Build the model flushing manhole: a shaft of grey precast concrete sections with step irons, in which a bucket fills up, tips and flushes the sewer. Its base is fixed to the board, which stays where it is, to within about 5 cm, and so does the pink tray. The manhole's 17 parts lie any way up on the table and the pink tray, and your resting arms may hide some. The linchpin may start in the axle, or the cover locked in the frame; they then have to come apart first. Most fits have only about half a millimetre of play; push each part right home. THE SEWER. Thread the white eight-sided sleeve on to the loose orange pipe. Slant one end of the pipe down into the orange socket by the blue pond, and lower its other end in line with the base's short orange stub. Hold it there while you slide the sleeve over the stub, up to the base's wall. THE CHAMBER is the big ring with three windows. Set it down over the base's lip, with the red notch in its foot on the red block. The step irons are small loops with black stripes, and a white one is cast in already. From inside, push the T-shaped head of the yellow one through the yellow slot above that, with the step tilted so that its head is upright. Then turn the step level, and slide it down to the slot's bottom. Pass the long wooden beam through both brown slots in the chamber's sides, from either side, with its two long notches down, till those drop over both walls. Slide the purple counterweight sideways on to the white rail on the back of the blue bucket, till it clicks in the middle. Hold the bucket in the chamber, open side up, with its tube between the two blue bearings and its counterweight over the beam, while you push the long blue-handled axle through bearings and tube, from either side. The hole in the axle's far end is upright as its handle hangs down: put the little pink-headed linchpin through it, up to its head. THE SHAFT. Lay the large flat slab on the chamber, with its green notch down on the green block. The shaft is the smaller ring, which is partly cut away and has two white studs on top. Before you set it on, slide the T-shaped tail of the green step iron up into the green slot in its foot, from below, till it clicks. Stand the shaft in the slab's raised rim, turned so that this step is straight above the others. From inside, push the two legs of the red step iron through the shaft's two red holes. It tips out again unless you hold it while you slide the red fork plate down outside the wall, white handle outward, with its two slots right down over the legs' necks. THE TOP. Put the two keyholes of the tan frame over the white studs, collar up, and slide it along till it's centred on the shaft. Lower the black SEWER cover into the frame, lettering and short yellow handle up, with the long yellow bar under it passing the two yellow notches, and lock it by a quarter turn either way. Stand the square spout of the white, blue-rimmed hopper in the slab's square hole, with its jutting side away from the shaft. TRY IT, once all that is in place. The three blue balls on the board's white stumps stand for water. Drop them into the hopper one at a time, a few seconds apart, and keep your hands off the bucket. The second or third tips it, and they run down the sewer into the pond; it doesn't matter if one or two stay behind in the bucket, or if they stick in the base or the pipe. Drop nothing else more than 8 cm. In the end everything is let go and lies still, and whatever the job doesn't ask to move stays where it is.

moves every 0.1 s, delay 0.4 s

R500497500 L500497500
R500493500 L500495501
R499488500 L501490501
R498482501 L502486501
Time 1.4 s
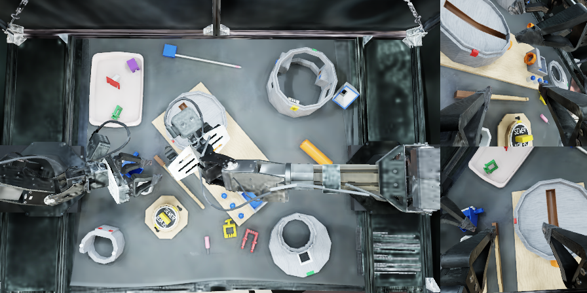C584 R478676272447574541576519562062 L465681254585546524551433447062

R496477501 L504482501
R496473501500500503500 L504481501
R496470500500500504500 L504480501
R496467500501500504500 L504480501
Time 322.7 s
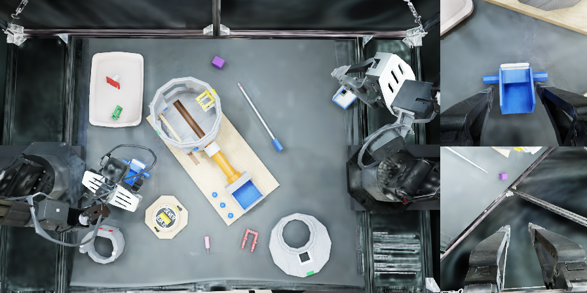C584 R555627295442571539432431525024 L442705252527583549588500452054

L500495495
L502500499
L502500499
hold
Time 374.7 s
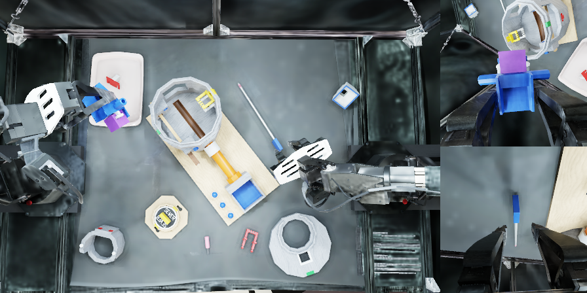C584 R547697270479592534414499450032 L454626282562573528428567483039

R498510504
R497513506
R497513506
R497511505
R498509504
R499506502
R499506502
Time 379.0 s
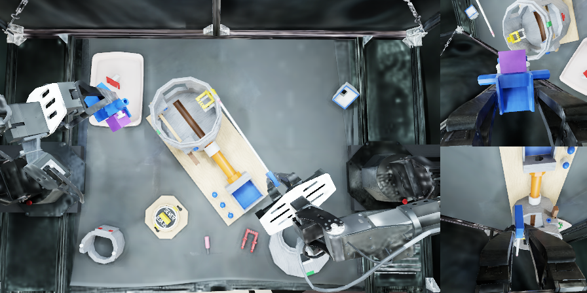C584 R529657243476589538417502444010 L457626283561574527426566487039

R492555479501498503491 L558536502504522512490
R495563497 L552543501504524515490
R494546509 L530549500503526522490
R493528513 L510551498501527528490
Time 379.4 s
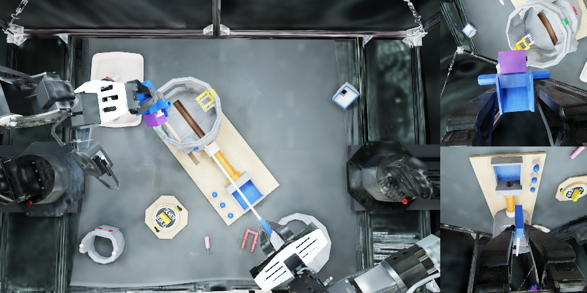C584 R526665221471587539420500440010 L477634286556581519417556509039

R494512511 L492548497498528530490
R496504507 L483544497496528531490
R498500503 L477539497493528530490
R499499502 L474537498490528530490
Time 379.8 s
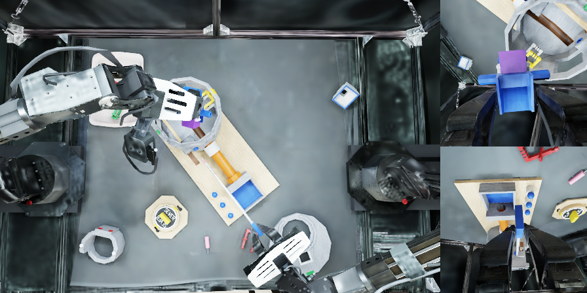C584 R525683220470587539421500439010 L490652287537593507413532538039

R499499503 L476531499490522524490
R499499503 L479526499491517518490
R499499502 L485517499494511512490
L489509499496507507490
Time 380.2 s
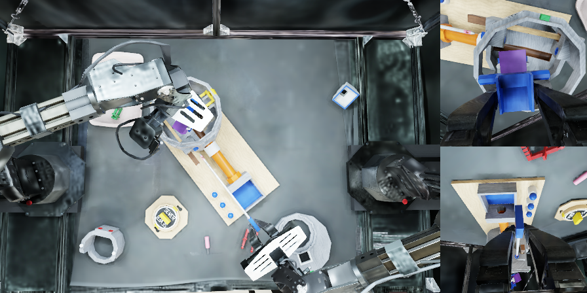C584 R524684222470587539421500439010 L485669285500600492427506568039

L492501500498504503490
L494497501
L495495500
L495495500
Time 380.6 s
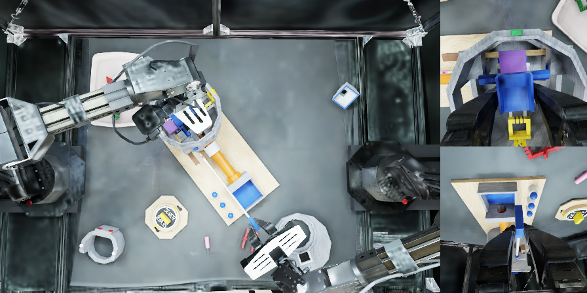C584 R524684222469587540421500439010 L480679284480597484439501579039

L496494500
L495494500
L496495500
L497495500
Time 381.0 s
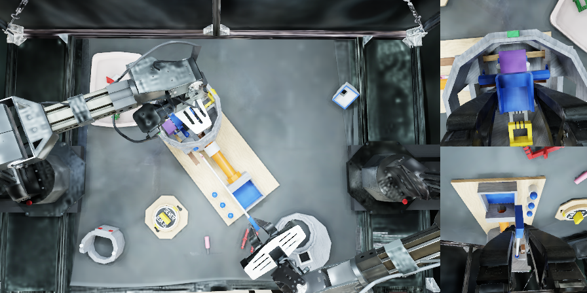C584 R524684222469587540421500439010 L480679284480597484440501580039

L497496500
L498497500
hold
hold
hold
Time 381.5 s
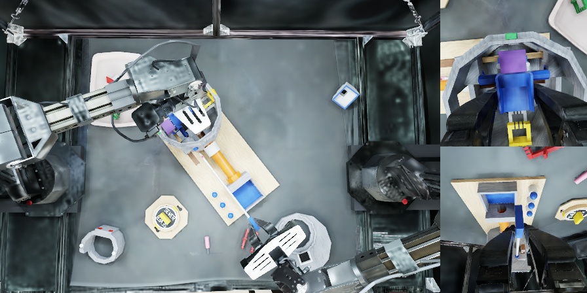C584 R524684222469587540421500439010 L479678284479597484440501580039

hold
L500502499
L500504499500499501490
L501506498
L501507498
L501507498
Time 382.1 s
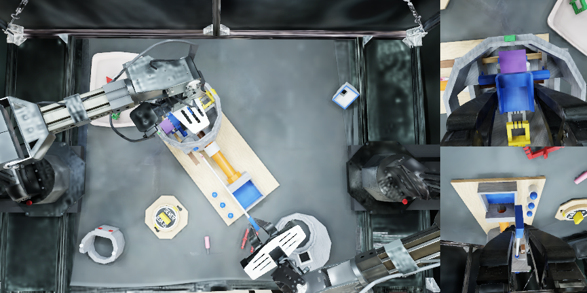C584 R524684222469587540421500439010 L479678284479596484440501580039

L501505498
L501504498
L502504498
L502504498
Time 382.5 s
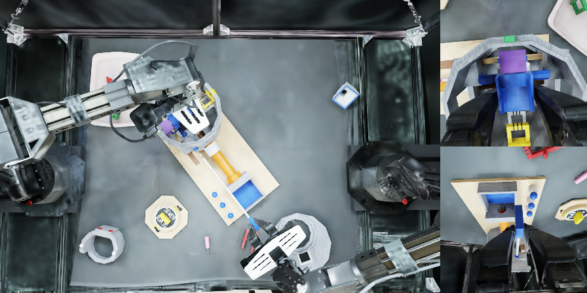C584 R524684222469587540421500439010 L479679284479597484440501580039

L501504499
L501504499
L501503499
L501503499
hold
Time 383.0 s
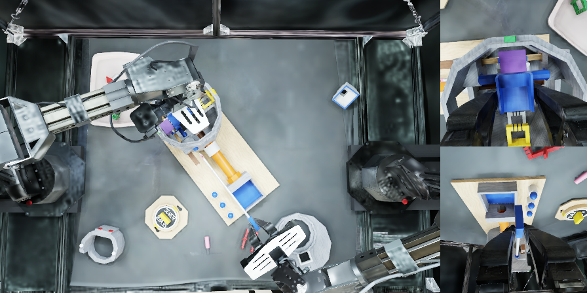C584 R524684222469587540421500439010 L479679284479597484439500580039

hold
hold
hold
hold
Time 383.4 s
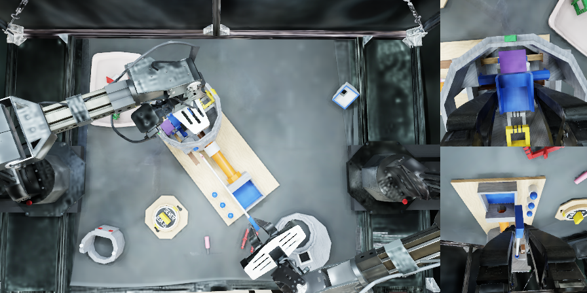C584 R524684222469587540421500439010 L479680284479596484439500579039

hold
L500500500
L500501500
L500502500
L500503500
L500502500
L499503500
L499503501
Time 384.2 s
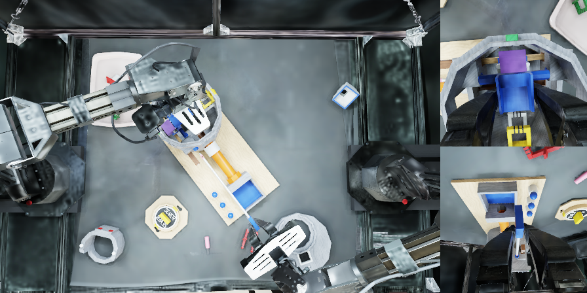C584 R524684222469587540421500439010 L479680284479596484439500579039

L499503501
L498505500
L498506500
L498508500
